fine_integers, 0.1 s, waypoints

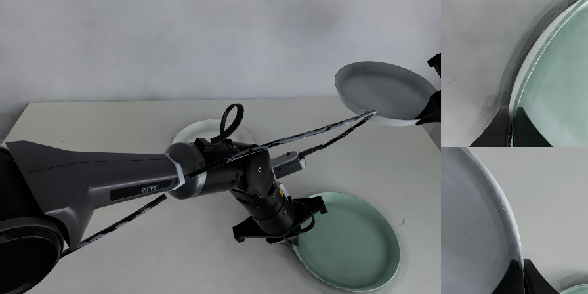R 418 -321 169, 43 21 -88, -80 -37 -48, 3. L 281 -108 22, 2 -43 -90, 12 -89 43, 5. Camera 17 -1 509, 70 2 -71, 2 -100 -1
41822,-32062,16880,-22736,14477,-3596,318,28104,-10800,2218,26861,1629,-30,535

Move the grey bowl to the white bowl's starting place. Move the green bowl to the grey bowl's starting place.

41903,-32091,16852,-22761,14443,-3608,0,28309,-11461,2458,26561,1738,319,0
